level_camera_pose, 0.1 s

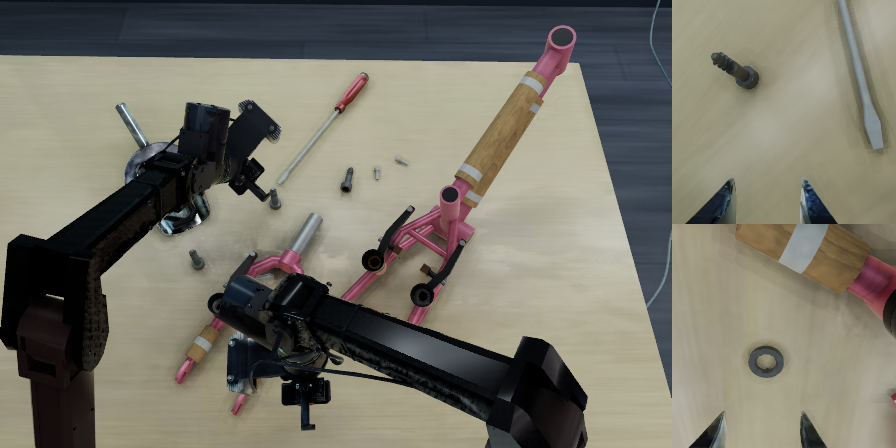R -35 787 216, 2 100 1, -4 0 100, 37. L -156 775 581, 18 72 67, 72 37 -59, 34. Camera 849, 0 86 50, 100 0 0
R491697304502600501496500600037 L461694395518572567572537441034

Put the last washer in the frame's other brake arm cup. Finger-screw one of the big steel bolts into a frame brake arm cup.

R491697303502600499495501600037 L461693404519563576595509469035
